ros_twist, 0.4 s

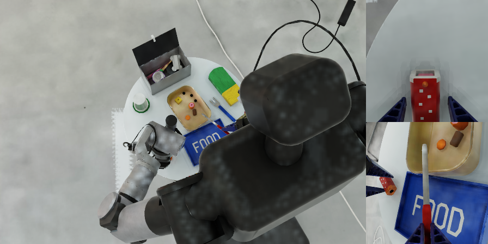R 205 -46 101, 40 69 -60, 23 -71 -67, 9. L 233 186 18, 5 7 -100, 85 -53 1, 44. Camera -32 246 1377, 25 -13 -96, -47 -89 0

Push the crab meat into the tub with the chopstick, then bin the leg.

right_twist: {linear: {x: 0.000, y: 0.000, z: 0.000}, angular: {x: 0.00, y: 0.00, z: 0.00}}
right_gripper: {position: 0.000}
left_twist: {linear: {x: 0.001, y: 0.000, z: -0.004}, angular: {x: 0.00, y: 0.00, z: 0.00}}
left_gripper: {position: 0.044}
